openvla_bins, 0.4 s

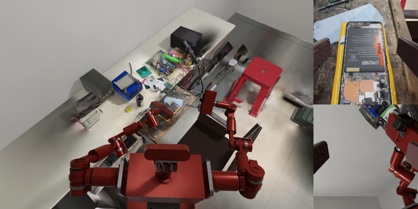R 223 -42 1277, -98 -20 6, -19 96 21, 89. L 99 24 1414, 50 -11 86, 75 56 -36, 79. Camera 1185, 0 -54 -84

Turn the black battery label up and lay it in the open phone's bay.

128 128 128 128 128 128 240 115 129 104 128 128 128 211
